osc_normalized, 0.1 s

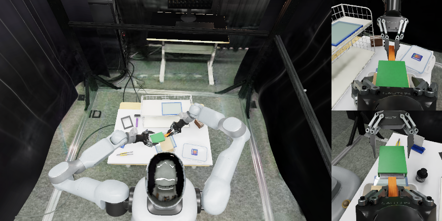R 485 -15 178, -25 64 -73, 93 37 0, 18. L 454 63 189, 29 -76 -58, -93 -36 1, 87. Camera -140 5 1406, 57 0 -82, 1 -100 1

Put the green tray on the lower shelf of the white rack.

[0.000, 0.000, 0.000, 0.000, 0.000, 0.000, 0.94, 0.003, -0.009, -0.003, 0.000, 0.000, 0.000, -0.67]
